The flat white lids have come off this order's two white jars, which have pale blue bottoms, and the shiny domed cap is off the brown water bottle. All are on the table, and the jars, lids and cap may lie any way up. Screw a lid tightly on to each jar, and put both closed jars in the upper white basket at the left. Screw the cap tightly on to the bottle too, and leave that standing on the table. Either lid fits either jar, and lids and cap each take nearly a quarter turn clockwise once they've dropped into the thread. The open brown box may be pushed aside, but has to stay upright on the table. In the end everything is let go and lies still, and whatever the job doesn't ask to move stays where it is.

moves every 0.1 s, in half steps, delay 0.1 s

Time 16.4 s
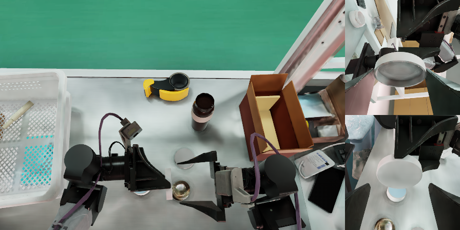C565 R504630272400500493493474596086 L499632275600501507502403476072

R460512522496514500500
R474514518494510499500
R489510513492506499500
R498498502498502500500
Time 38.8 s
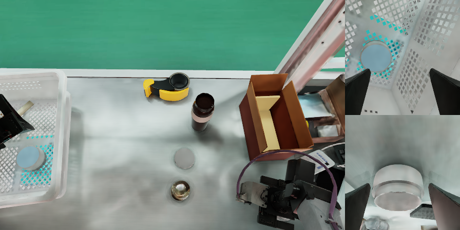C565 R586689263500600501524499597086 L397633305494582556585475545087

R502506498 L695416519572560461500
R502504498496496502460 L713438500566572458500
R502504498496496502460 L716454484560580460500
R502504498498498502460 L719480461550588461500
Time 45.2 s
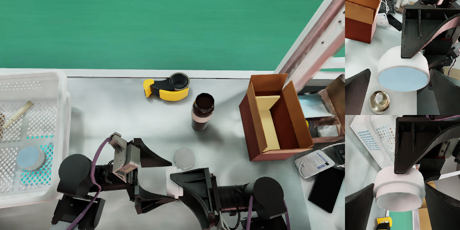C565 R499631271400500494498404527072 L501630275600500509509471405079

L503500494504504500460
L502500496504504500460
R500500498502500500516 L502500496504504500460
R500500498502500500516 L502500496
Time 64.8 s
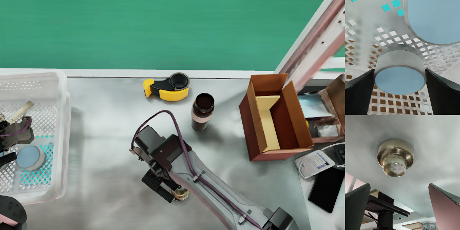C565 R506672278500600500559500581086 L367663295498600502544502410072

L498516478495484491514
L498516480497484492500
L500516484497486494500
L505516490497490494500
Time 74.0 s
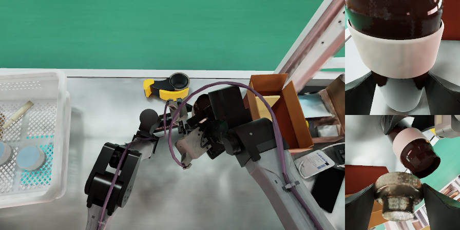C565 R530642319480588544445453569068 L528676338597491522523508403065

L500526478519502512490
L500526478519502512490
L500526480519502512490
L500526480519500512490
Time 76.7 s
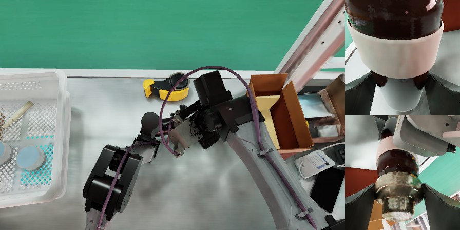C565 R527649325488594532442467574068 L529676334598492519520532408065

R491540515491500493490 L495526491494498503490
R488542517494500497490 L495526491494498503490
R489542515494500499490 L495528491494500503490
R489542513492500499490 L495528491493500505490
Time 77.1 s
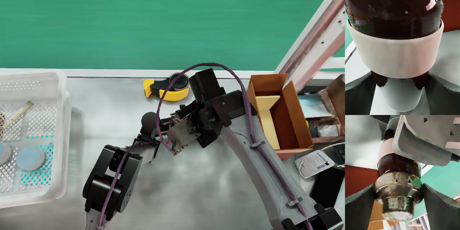C565 R527650325491595530441471575068 L529676334598493519520532408065

R491540513489520505490 L495528491493500505490
R493538515489540511490 L495526491496500504490
R494536520486576523490 L495526491
R496534520483606531490 L495526491496500504490
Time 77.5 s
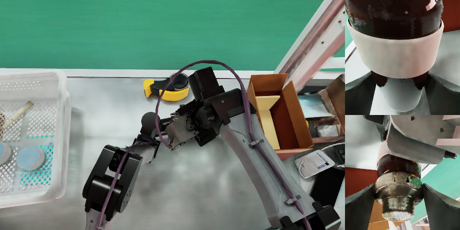C565 R527650326492595530451470582068 L529676335598493520521532407065

R498534520482626538490 L495528491496500504490
R498532520482636540490 L495528491496500504490
R500524516484640543490 L495528491496502504490
R503522514486642545490 L495528491495502506490
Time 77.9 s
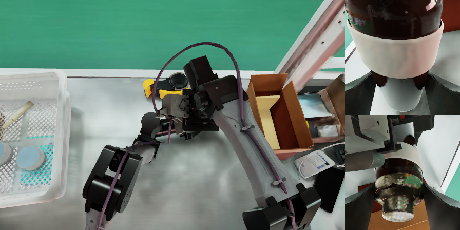C565 R527651328493596528509473596068 L529676335598493520522531408065

R503522514486644545490 L497528490495502506490
R503522512484644545490 L497526490
R503524512484644543490 L497526490
R503524512484644543490 L495526491496502504490
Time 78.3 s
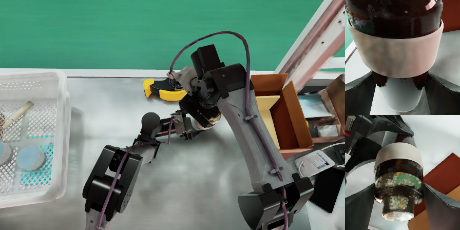C565 R528651328492595529573486567068 L529676335598493520521532408065

R503524510482642544490 L495524491494502503490
R503526510482642544490 L497526492494502503490
R501526510482642544490 L497526492494502503490
R501526506482646544490 L497526492492502503490
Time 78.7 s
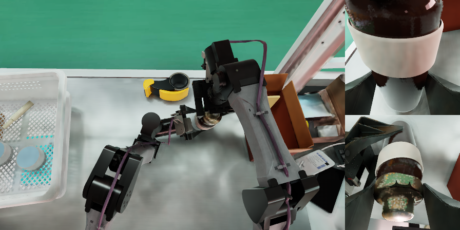C565 R529651328492595529600506506068 L529676334598493520521533408065

R500500500500500500490 L497526492492500503490
R500500500500500500490 L497526492492500503490
R500500504502490498490 L495524493492500503490
R502500504 L495524493492500503490
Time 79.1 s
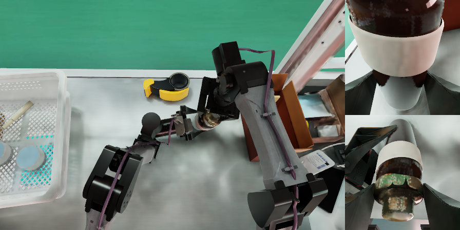C565 R530651327492595529598513483068 L529676334598493519520533408065

R500500504 L497524494492500503490
R495514508503470492490 L497524494492500503490
R493526513506444482490 L495524493492500501490
R497526512506448484490 L495524493492500503490
R495526512503460486490 L497524492492500503490
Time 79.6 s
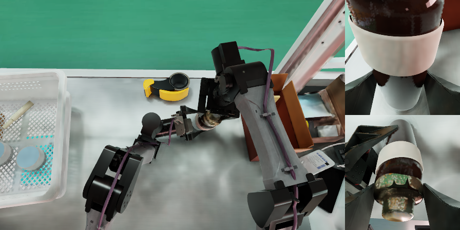C565 R530651327492595529599511493068 L529676334598493519521533408065

R497526510501474490490 L497522492492502503490
R497526510499482492490 L497522492492502503490
R497526510499486494490 L497522492492502501490
R497526510499488494490 L497522492492502501490
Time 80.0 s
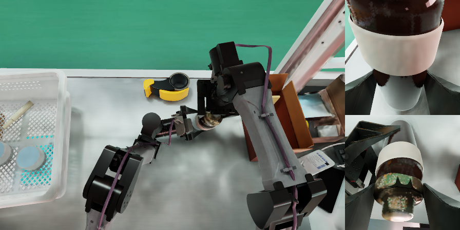C565 R530651328491595530600508503068 L529676334598493520521533408065

R497526510498490496490 L497524492492502503490
R497526510498492496490 L497524492492502503490
R497526510498492496490 L497522492492502501490
R497526510498492496490 L497522492492502501490
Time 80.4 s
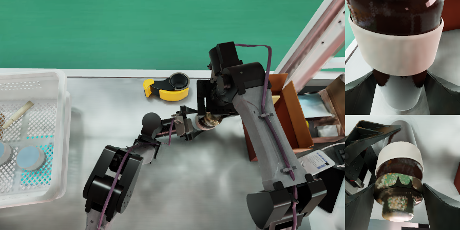C565 R530651328491595530600508504068 L529676334598493520521533408065

R497526510496512502490 L497522492492502503490
R499526510493532509490 L497524492492502503490
R501526508490572521490 L497522492492502501490
R499528506487604533490 L497522492492502501490
R501528506484628541490 L497522492492502503490
R500500500500500500490 L497524492492500503490
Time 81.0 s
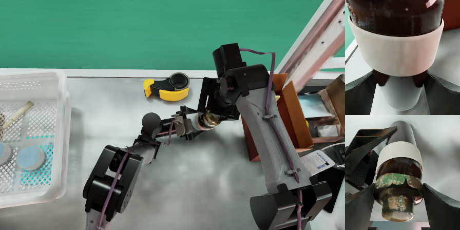C565 R530651327492595531596516477068 L529676334598493519520534408065

R500500500500500500490 L497520494492500501490
R502500504502490498490 L496520496492500501460
L496518496492500501460
L496518496492500501460
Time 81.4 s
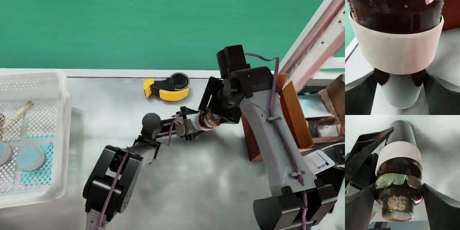C565 R531651327492595531593518468068 L529676334598494519520534408063

R498500502500508504490 L496518496492500501490
R498500502499520508490 L496518496492500501490
R500492500499526510490 L496518496492500501490
R500486496497532512490 L496518496492500501490
R500486498497526510490 L496518496492500501490
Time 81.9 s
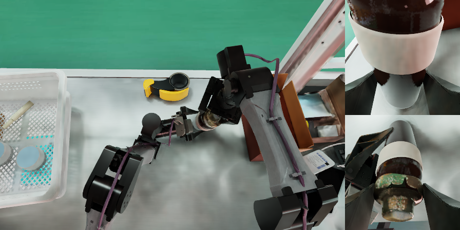C565 R531651327493595531592519465068 L529676334598494519520534408063

R500486498499524510490 L496518496492500501490
R500486500499522508490 L496518496492500501490
R502486500499522508490 L496518496492500501490
R502486500501522508490 L496518496492500501490
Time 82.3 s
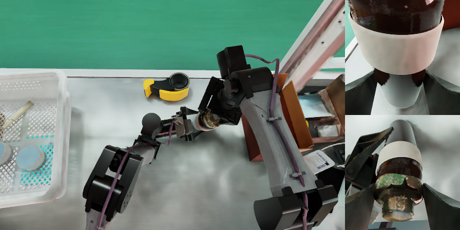C565 R530651326493595531591519463068 L529676334598494519520534408063

R502486500501520508490 L496518496492500501490
R502486502501518506490 L496518498492500501490
R502486502501516506490 L496518498492498501490
R502486504501514506490 L496518500492498501490
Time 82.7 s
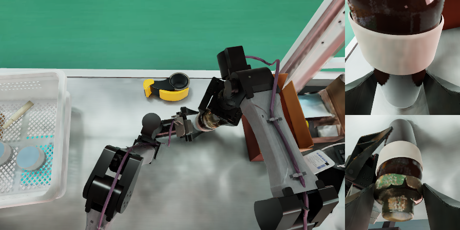C565 R530651326493595530590519460068 L530676333598494518519534408063

R501486506504510504490 L496518500492498501490
R501486506504506504490 L496518502492496501490
R499488506504504502490 L496518502492496501490
R499488506 L496518502492496501490
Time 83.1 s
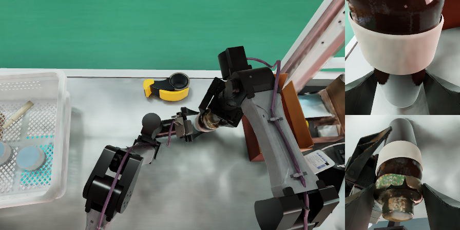C565 R531651325493595529587520455068 L530677333598494517518534408063

R499488508 L496518504492496501490
R499488506506496501490 L496516504492496501490
R499488506506496499490 L496516504492496501490
R499488506506496499490 L496516504492496501490
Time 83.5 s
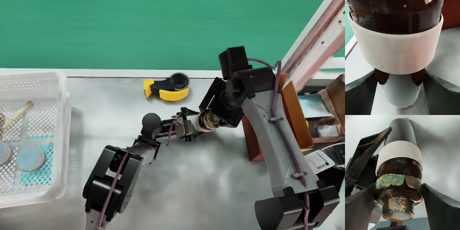C565 R531651325493596529586520453068 L530677333598494517518533407063

R499488506506496499520 L496516504492496501490
R499488506506496499520 L496516504492496501490
R500490504506494499517 L494516503494496501490
R497516492494490495500 L496516504494496501490
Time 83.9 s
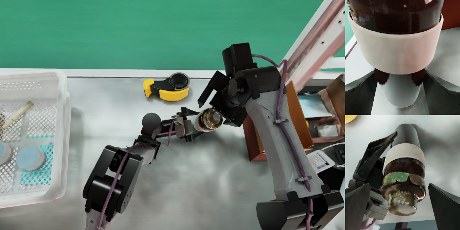C565 R531646327492593536584526452086 L530677333598494517518533407063

R497530486488488495500 L496516504494496501490
R498520482490488495500 L496516504494496501490
R501498468497486494500 L494516503490496499490
R504476454503482494500 L493516505488496499490
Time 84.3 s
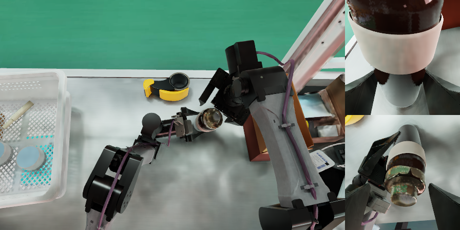C565 R531644327492592538584527453086 L530677333598494517518533407063

R513460431507474491500 L493518507482496498490
R516458417511468489500 L493516509478496496490
R515478425507468489500 L493516511476498496490
R512498441503470488500 L493516511474498496490
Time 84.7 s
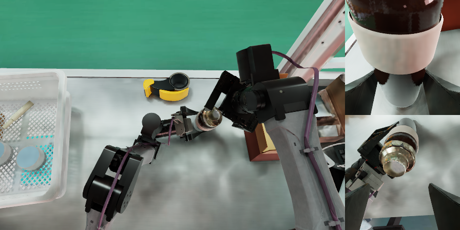C565 R533634319490589544587529461086 L529677333598494519520530407063

R503522464495478489500 L493516511474500494490
R500536480491484491500 L493516511474500494490
R497538490489488493500 L493516511473502493490
R497536490490490495500 L493516509474502496490
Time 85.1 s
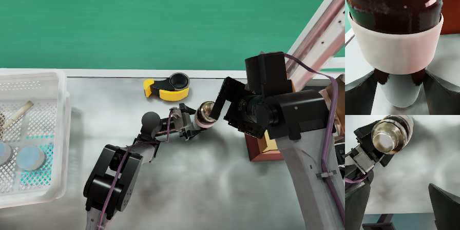C565 R535630313489587548591528471086 L529677335598493521522518404063

R497534490490492495500 L493516509474502496490
R497534490490492495500 L493514509476502494490
R499524492492494497500 L495512508478504494490
R496516496494496497500 L495512506480504496490
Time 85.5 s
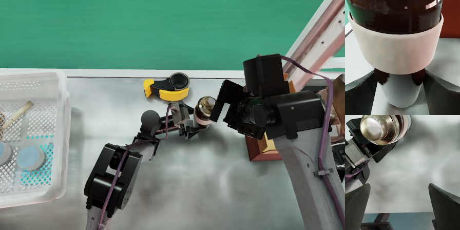C565 R535632312489588546592526472086 L528678336597493522523508403063

R496510498 L496512504484504496490
R496510500 L496510502490504497490
R498508500 L496510502492504499525
R498508500 L496510500494504499525
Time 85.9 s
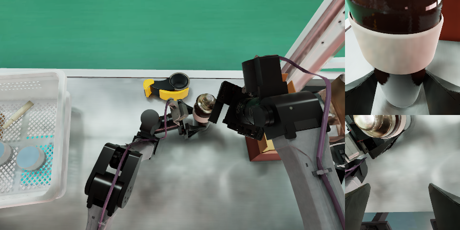C565 R535633312489588546593525473086 L528678337597492523523501403064

R500508500 L494508499498504500522
R500508500 L494482503504502498500
R500506500 L476460504510500497500
L458456500510500497500
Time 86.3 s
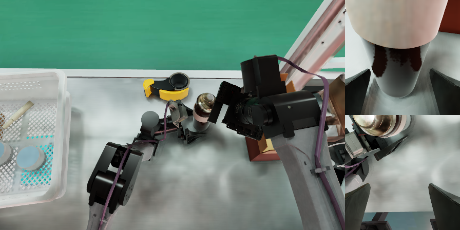C565 R535634312489589545593525473086 L527684336597496522522495403087

L430442493510500497500
L416418492513500495500
L426408493513502495500
L444404495515502495500
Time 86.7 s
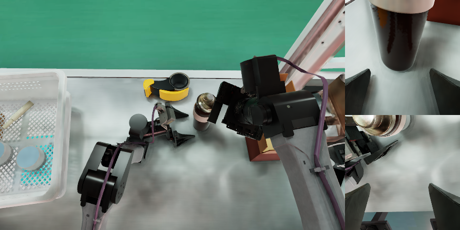C565 R535634312489589544593525473086 L516685334597496523523493403087

L474412496516504496500
L492422497516504498500
L500432500516504498500
L500432504516502498500
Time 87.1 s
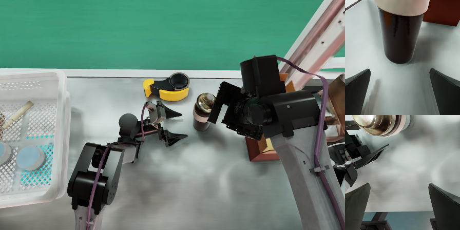C565 R535634312489589544593525473086 L511682333597496523522492403087

L499432506516500498500
L499432506516500498500
L499440506514500497500
L500462504510500497500
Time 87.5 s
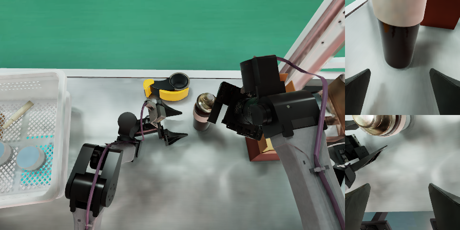C565 R535634312489589544593525473086 L511677333598494521521495402087

L500484504
L498498502
hold
hold
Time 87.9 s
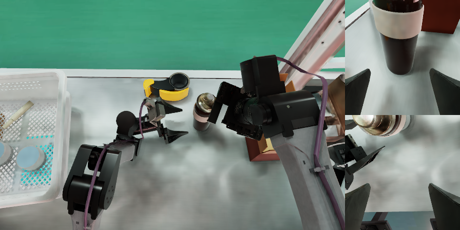C565 R535634312489589544593525473086 L511673333597493521521498402087

hold
hold
hold
hold
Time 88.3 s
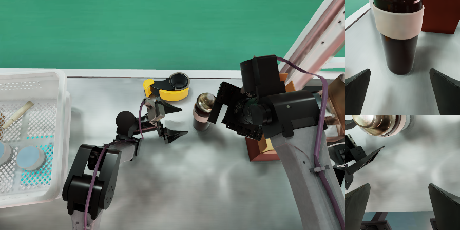C565 R535634312489589544593525473086 L511673333597493521521499402087

hold
hold
hold
hold
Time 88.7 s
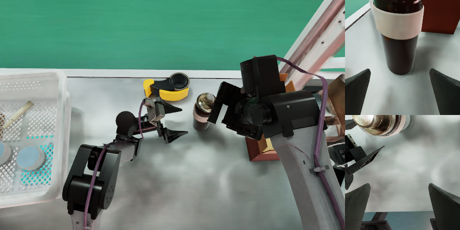C565 R535634312489589544593525473086 L511673333597492521521499402087

hold
hold
hold
hold
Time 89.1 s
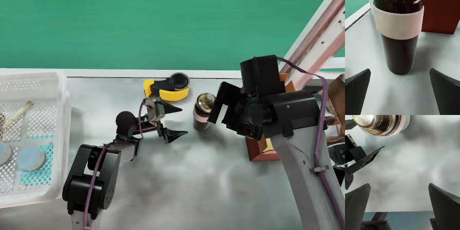C565 R535634312489589544593525473086 L511673333597492521521499402087

hold
hold
hold
hold
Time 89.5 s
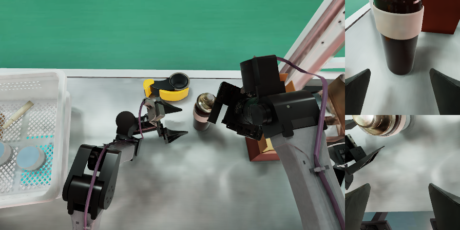C565 R535634312489589544593525473086 L511673333597492521521499402087

done
